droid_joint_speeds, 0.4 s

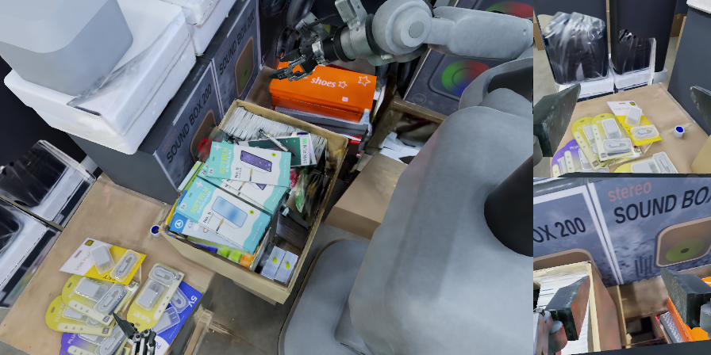R joints -107 26 77 141 107 -41 43, 418 -319 347, 76 8 -65, 3 -100 -9, 62. L joints 96 -61 -70 -135 -40 32 24, 420 334 368, 93 -25 -26, -26 -97 0, 88. Camera 173 213 955, 20 -39 -90, -89 -46 0

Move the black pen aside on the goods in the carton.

[-0.09, -0.90, 0.13, -0.04, 1.20, 0.58, 0.87, 0.51, 0.00, 0.00, 0.00, 0.00, 0.00, 0.00, 0.00, 0.00]
